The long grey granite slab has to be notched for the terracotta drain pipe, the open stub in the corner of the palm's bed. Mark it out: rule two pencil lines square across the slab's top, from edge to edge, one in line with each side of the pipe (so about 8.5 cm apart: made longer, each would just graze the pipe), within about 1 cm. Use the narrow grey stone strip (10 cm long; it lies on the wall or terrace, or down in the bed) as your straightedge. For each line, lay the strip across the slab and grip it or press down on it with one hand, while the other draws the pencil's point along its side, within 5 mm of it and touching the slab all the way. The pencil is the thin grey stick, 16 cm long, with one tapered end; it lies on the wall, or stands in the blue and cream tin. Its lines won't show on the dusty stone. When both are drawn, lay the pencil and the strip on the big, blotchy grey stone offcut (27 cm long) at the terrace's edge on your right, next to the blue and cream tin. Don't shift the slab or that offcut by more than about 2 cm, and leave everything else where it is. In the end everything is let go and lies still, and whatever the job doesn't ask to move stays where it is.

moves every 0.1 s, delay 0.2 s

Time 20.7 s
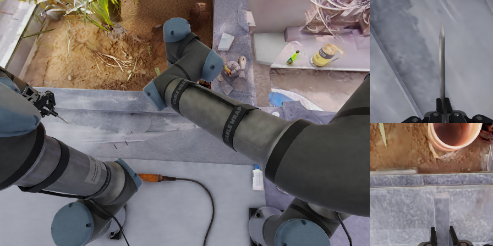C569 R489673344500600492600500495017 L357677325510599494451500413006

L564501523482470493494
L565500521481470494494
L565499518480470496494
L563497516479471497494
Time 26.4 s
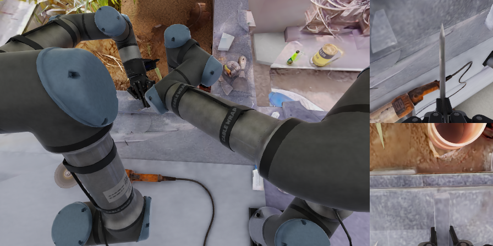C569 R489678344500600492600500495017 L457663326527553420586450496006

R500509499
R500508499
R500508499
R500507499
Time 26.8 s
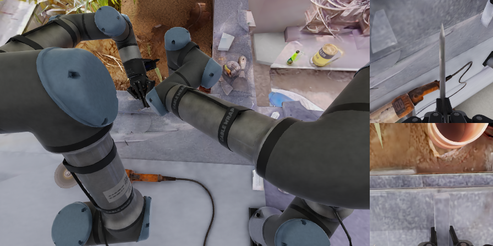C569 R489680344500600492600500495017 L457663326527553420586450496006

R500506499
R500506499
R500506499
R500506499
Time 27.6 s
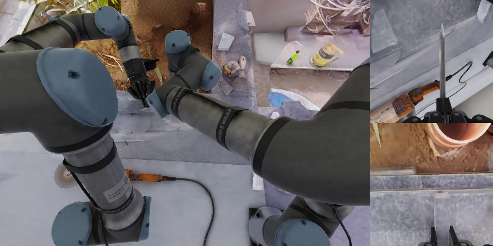C569 R489683343500600492600500495017 L457663326527553420586450495006

R500505499
R500505499
R500505499
R500504499
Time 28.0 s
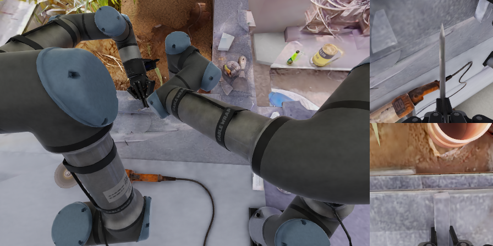C569 R489684343500600492600500495017 L457663326527553420586450495006

R500503499
R500502499
hold
hold
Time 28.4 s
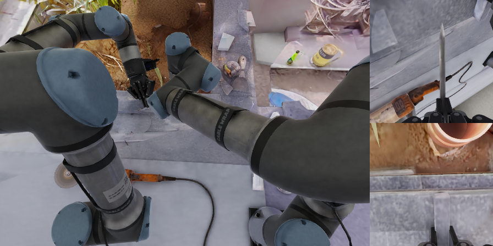C569 R489685343500600492600500495017 L457663326527553420586450495006

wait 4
R500500500500501500514
R500500501500501500511
R500500501500500500511
R500500501500500500511
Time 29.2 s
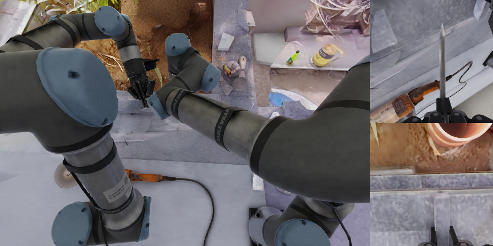C569 R489685343500600492600500495017 L457663326527553420586450495006

R500499501500500500511
hold
hold
hold
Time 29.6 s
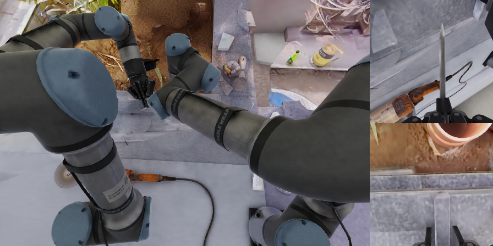C569 R489685343500600492600500495028 L457663326527553420586450495006

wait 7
R500494499
R500488499
R500482499
R499481500
R499485500
R499490500
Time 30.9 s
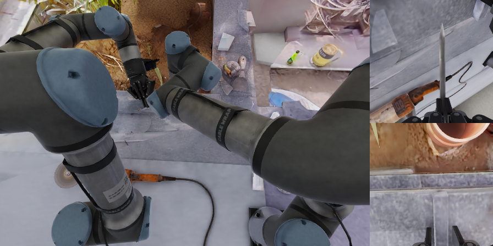C569 R489683343500600491600500495028 L457663326527553420586450495006

R499494500
R499496500
R499498500
hold
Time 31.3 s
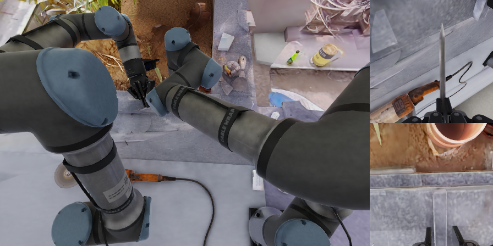C569 R489680343500600491600500495028 L457663326527553420586450495006

hold
hold
R500501500500500500472
R500501500500500500472
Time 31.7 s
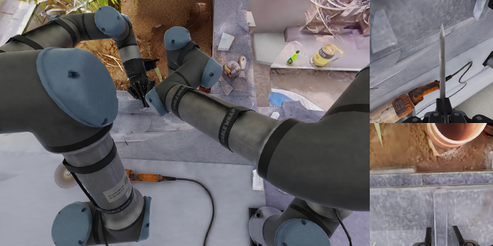C569 R489679343500600491600500495028 L457663326527553420586450495006

R501501500500500500472
hold
R501501500500500500480
R501501500500500500495
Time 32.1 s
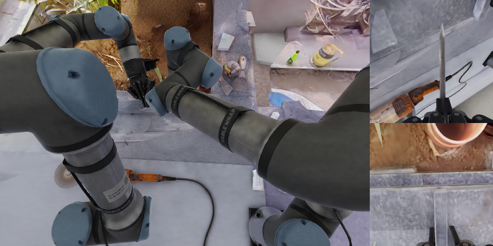C569 R489679343500600492600500495013 L457663326527553420586450495006

hold
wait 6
R499500500500500507500
R499499500501500515500
R498499500502501522500 L505500497
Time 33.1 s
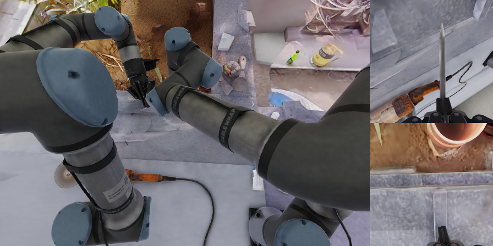C569 R489680343499600492600500495000 L457663326527553420586450495006

R498498501504501526500 L509501494
R498498501504501529500 L513502491
R498497501505501530500 L517502489
R499497501504501530500 L518503488
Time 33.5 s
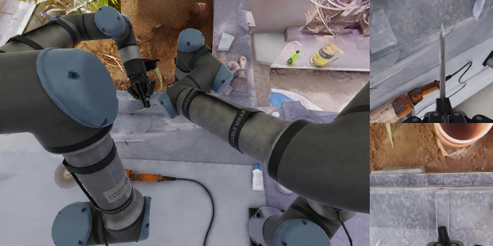C569 R489680343484599493599515494000 L457662325527553420586450496006

R499497500504501531500 L519503487
R499497500504501530500 L519503487501500500494
R499497500504501529500 L518503487
R500498500503501523500 L515502490
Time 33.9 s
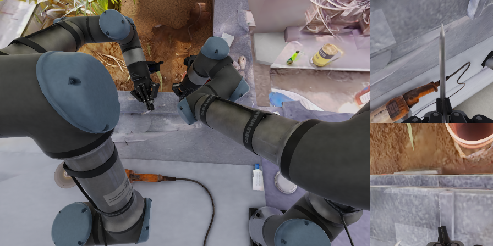C569 R488680344460592497592540494000 L461663322527553420586450496006

R500498500503501521500 L514502491
R500499499503501520500 L513502491
R499499499503501519500 L512502492
R499500499502500515500 L509501493
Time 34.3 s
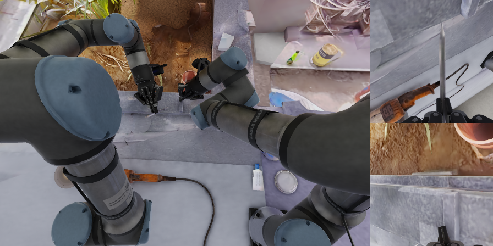C569 R488679344441581501581559495000 L465663320527554420586450495006

R500501499501500510500 L509502494
R500503499501500506500 L509502495
R500504500500500504500 L509502495501499500494
R500504500 L509502495
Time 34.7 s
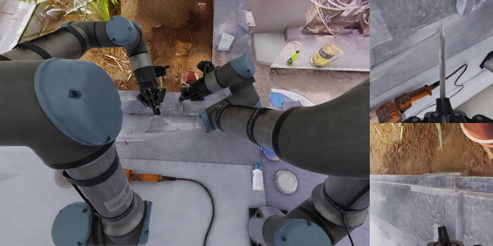C569 R488679344431573503573569496000 L467664318527554420586450495006

R500504500 L508502496
R500504500 L507502496
R500504500 L507503497
R500504500 L506503497
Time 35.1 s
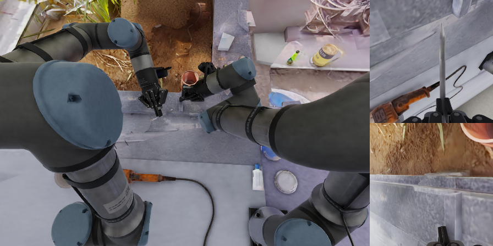C569 R488680344430571503571571497000 L469664317527554421586450496006

R500504500 L506503498
R500504500 L506503498
R500503499 L505503499
R500503499 L505503499
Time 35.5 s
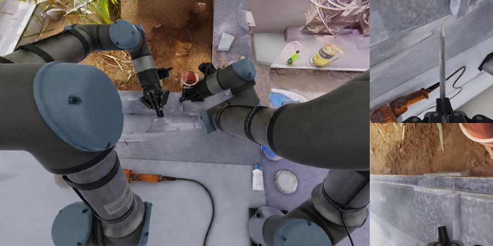C569 R488681344429571503571571497000 L470665316528554421586450496006

R500502499 L504503499
R500502499 L504503499
R500502499 L504503499
R500502499 L504504499
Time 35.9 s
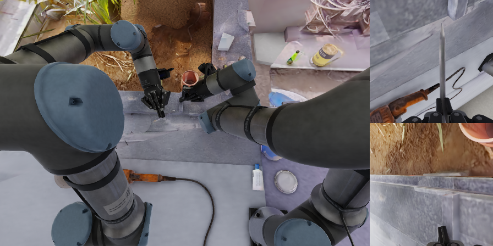C569 R488681344429571503570571497000 L471665316528555421586450496006

L504504499
L504504499
L504504500
L504504500
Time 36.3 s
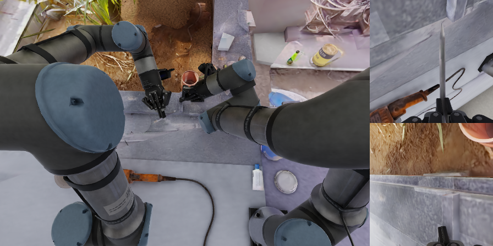C569 R488681344429571503570571497000 L472666316528555421586450496006

L504504500
L503503500
L503503500
L502502500
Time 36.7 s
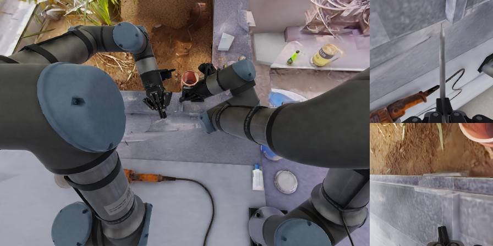C569 R488681344429570503570571497000 L473666316528555421586450496006

L501502500
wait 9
L501501499
L502503499
L503505500
L504506500
L504506500
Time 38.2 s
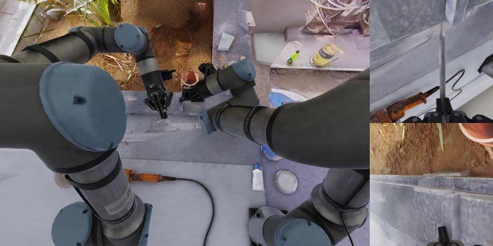C569 R488681344429570503570571497000 L474667316527554421586450496006

L504506500
L504506500
L503505500
L502504500
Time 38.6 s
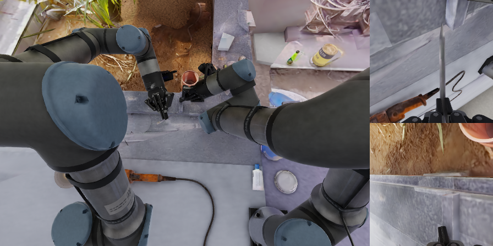C569 R488681344429570503570571497000 L474668316527555421586450496006

L502503500
L501502502
L501502504
L501501507
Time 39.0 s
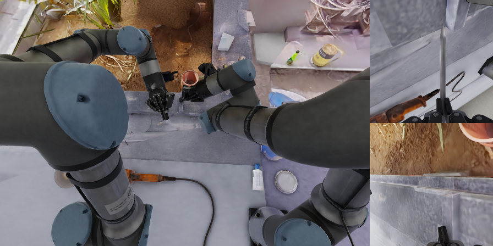C569 R488681344429570503570571497000 L475669316527554421586450496006

L501501511
L501501514
L501501517
L502501519
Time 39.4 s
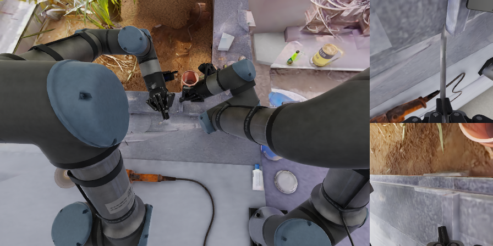C569 R488681344429570503570571497000 L475670317527554421586450496006

L502500520
L502500521
L502500521
L501500521
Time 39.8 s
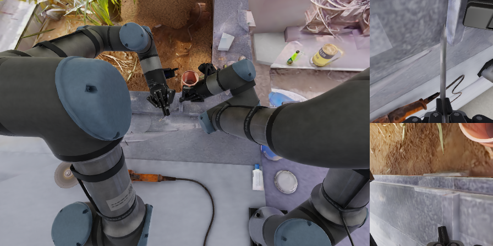C569 R488681344429570503570571497000 L476670321527554421586450496006

L501501521
L501501522
L502501522
L502501522
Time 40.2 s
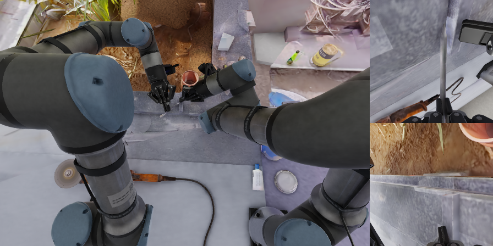C569 R488681344429570503570571497000 L476671326527554421586450496006

L502500521
L502500521
L501500520
L501500516
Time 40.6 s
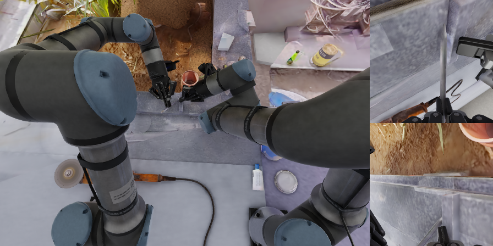C569 R488681344429570503570571497000 L477671331527554421586450496006

L501500515
L501500514
L501500511
L501500509
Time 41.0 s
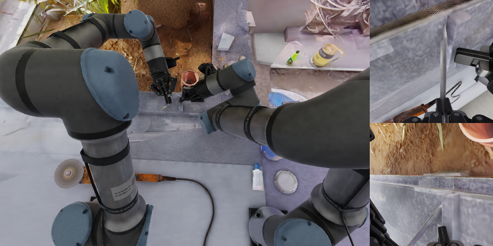C569 R488681344429570503570571497000 L477671335527554421586450496006

L501499508
L500499505
L500499504
L499497502
